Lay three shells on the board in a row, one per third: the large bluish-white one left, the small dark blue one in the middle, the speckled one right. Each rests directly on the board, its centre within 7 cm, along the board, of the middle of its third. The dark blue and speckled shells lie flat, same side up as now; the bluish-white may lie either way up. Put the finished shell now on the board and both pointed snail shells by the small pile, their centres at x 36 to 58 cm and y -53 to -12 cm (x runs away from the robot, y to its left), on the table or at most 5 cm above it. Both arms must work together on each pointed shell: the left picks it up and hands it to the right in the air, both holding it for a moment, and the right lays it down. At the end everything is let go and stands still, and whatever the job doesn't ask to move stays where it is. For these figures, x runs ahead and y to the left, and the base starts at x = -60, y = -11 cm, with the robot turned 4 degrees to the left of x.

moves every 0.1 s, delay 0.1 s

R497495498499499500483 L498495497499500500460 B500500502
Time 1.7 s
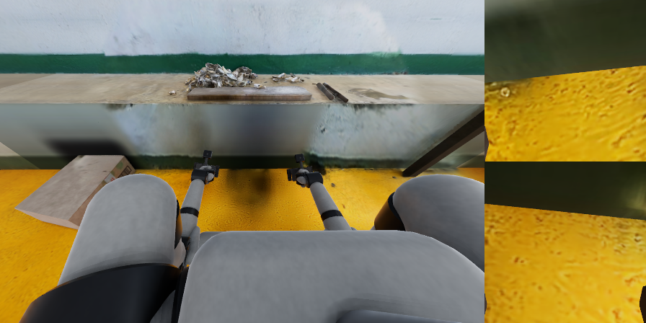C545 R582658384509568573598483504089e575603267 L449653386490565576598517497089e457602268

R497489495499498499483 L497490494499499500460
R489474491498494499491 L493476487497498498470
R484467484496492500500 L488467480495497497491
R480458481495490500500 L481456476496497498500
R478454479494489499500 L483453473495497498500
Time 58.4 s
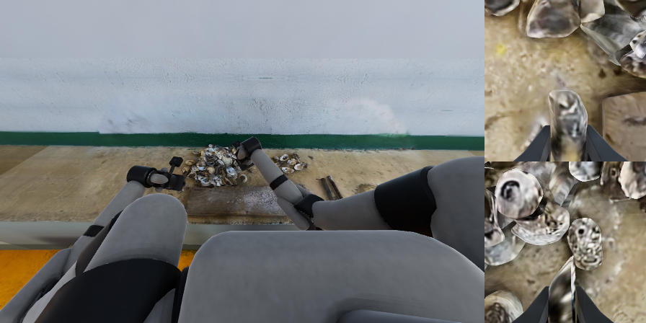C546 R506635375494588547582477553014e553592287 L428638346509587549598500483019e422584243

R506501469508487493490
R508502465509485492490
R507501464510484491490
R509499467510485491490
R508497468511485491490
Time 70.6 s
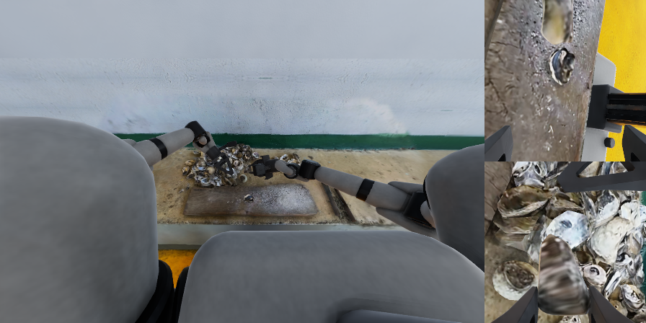C546 R510622356419551529483433572028e605568279 L489620346564561453516430431062e435550294

R534504507493511502490 L491498508508507502500
R535505507493512501490 L493500508508508502500
R534505507491513502490 L495502507509510502500
R531504507492511502490 L497501507508509502500e505490504
R533504507493512502490 L499500507508510502500e507488506
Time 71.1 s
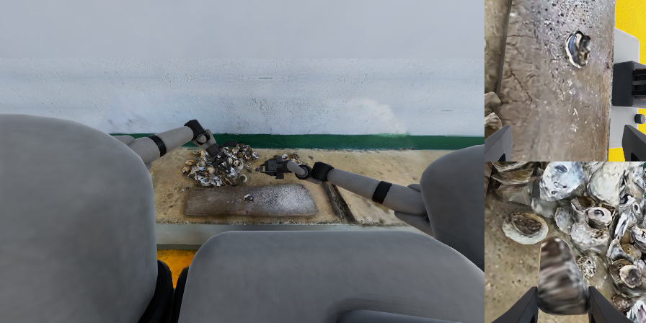C546 R526625359424554537500443582028e610565275 L486620350555569454506441419062e436548294

R535505507492513502490 L500499510509510502500
R533506506492512501490 L500499511509509502500
R533505507492512501490 L498501509509509503500
R535505507491513502490 L498502508509510503500
R534505507492512501490 L498501508509509502500
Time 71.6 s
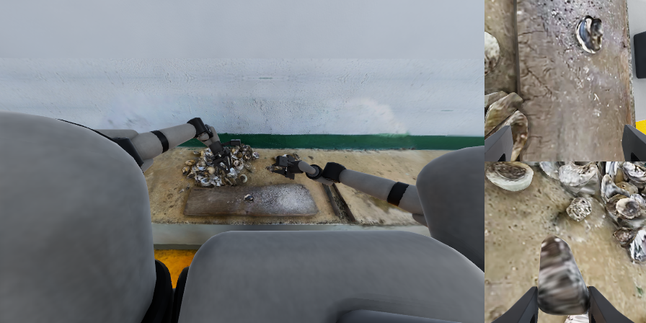C546 R541627362431558544518456588028e614561272 L486620354546576455492453412062e438545296

R535506507493512501490 L500501509509510502500e507490504
R537506507492513502490 L499502510510511502500e508489505
R535506506492512501490 L500499511509509502500
R535506506492512501490 L501498511509509502500
R535506507491513502490 L499500511510510502500
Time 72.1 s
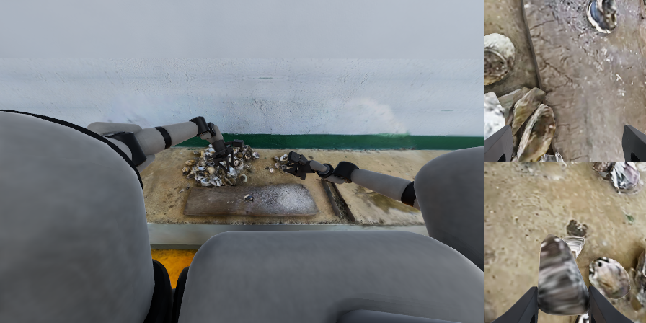C546 R557630366439562549536468587028e616557270 L487621357537583458476465409062e440543298

R534506507492512501490 L499501510509509502500
R534506505492512501490 L499500510510509502500
R535505506491513502490 L499500512511510502500
R534505506492512501490 L498500510509509502500e505492503
R534505506492511501490 L499502509509509501500e506492503
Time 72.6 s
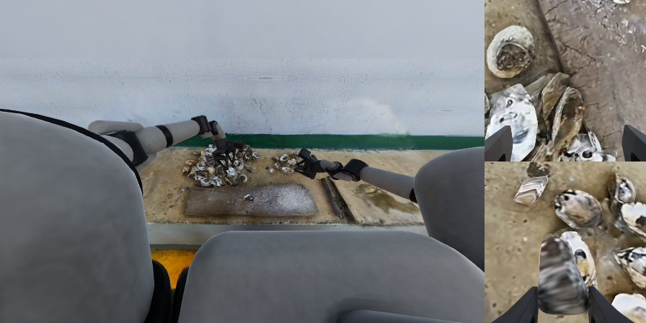C546 R574634369449569551555481581028e617556269 L487621360528590466461478411062e441542298

R534504506491512502490 L499503511510510501500
R533502508493512502490e500502500 L499502510509509502500
R531501509493511502490e499504501 L498507508509509502500
R531505507492512503490 L497510509510511502500
R528510502491511502490 L496511508508509501500
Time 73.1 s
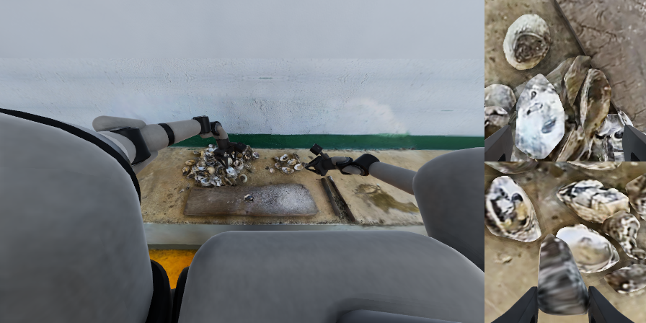C546 R591637372458575551571492570028e617557270 L486623365521595476445491417062e443541299

R524512503494509502490 L497511506507508501500
R521511507496507502490 L497512505506507501500
R519511506496506502490 L498510505506506501500
R511507504497504502490 L499507504504504500500
R506505505 L499504504503502500500
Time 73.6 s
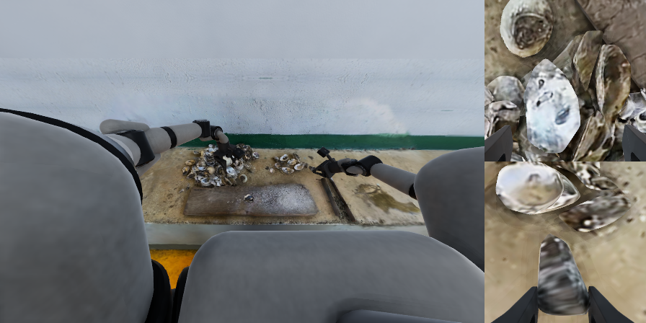C546 R601644373462579548578500562028e615560272 L485628366517597481436497423062e444543300

R505506505 L499503504503501500500
R505507503500501500490 L499501504
R503506503 L499502502502501500500
R502505503 L499502502
R502504502 L499502502502501500500
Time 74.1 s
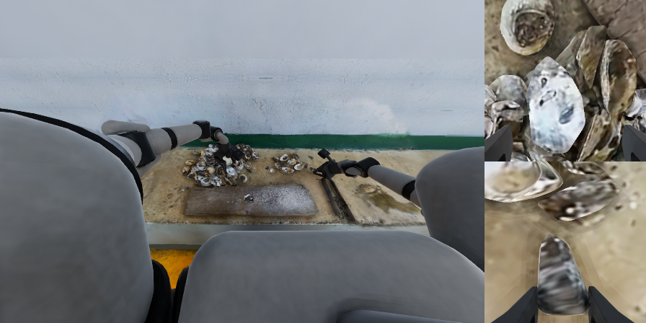C546 R604648374463579549579500561028e613563274 L485629367517597483434499425062e444543300

R501502502 L499501502
R501504501 L499501502
R501505501 L499501502
R500504500500501501515 L499501502
R499501500500501501515 L499501502
